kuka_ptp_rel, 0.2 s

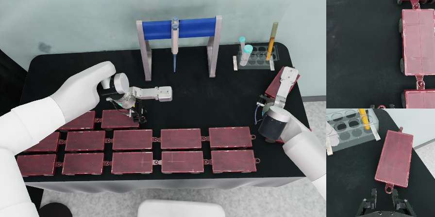R joints 30 47 -46 -95 92 20 -64, 537 -326 73, 65 -28 -71, -38 -92 2, 31. L joints -89 38 112 -79 -37 31 -51, 464 153 64, 2 -23 -97, -100 -6 0, 30. Camera 142 2 886, 39 8 -92, 5 -100 -7

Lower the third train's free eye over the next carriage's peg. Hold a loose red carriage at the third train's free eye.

R: PTP_REL {A1 0.56, A2 -2.92, A3 0.81, A4 1.83, A5 0.41, A6 -2.96, A7 -5.21}
R: GRIP(31.5)
L: GRIP(30.7)
